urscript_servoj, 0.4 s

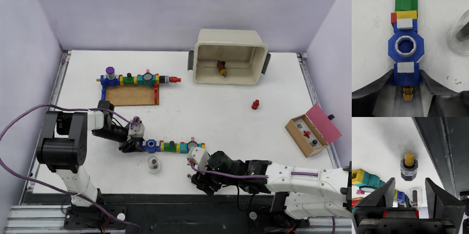R joints 66 65 27 -11 2 2, 116 -53 58, 30 60 -74, -90 45 0, 55. L joints -3 102 46 -33 59 87, 261 166 24, -3 -86 -51, -100 3 1, 30. Camera -184 49 954, 52 -1 -85, -1 -100 1
servoj([1.1493, 1.1366, 0.4792, -0.1871, 0.0296, 0.0373]) # right
rq_move(104) # right
servoj([-0.0475, 1.7824, 0.8109, -0.5673, 1.0305, 1.5230]) # left
rq_move(174) # left

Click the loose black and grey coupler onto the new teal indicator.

servoj([1.1588, 1.1407, 0.4657, -0.1165, 0.0589, 0.0712]) # right
servoj([-0.0475, 1.7824, 0.8109, -0.5668, 1.0306, 1.5213]) # left
rq_move(255) # left
